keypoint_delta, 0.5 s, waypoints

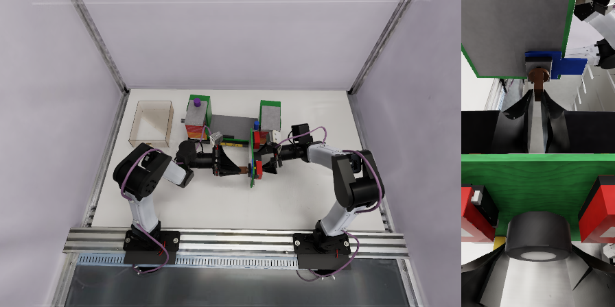R 104 866 463, -96 27 -2, -2 -1 100, 66. L 19 812 402, 100 2 2, 2 -100 -1, 10. Camera 956, 0 87 50, 100 1 0

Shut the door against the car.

R500500500499500541501500459 L505501500499508500500489500
